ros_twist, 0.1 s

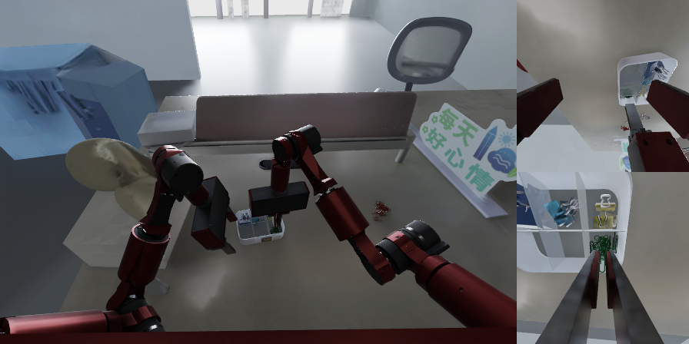R 523 -59 69, -1 0 -100, 18 -98 -1, 7. L 448 71 127, 0 -34 -94, 100 0 0, 92. Base. Head 0 45. Camera 92 -5 717, 71 0 -71, -1 -100 -1

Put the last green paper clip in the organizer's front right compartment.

right_twist: {linear: {x: 0.000, y: 0.001, z: -0.044}, angular: {x: 0.00, y: 0.00, z: 0.00}}
right_gripper: {position: 0.002}
left_twist: {linear: {x: 0.000, y: 0.000, z: 0.000}, angular: {x: 0.00, y: 0.00, z: 0.00}}
left_gripper: {position: 0.091}
cmd_vel: {linear: {x: 0.000, y: 0.000}, angular: {z: 0.00}}
head: {pan: 0.00, tilt: 0.00}
